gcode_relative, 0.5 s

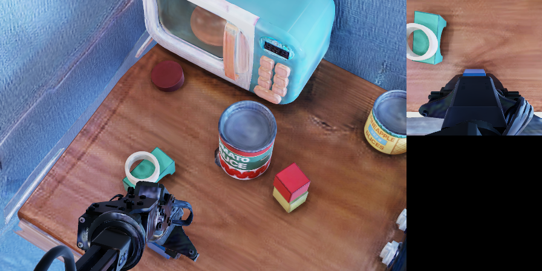R 274 85 25, 19 1 -98, 1 -100 -1, 30. Camera 94 -88 781, 37 24 -89, 55 -84 0

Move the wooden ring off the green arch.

G91 G1 X0.1 Y0.0 Z-1.1 A-0.1 B0.0 C0.1 S43.8
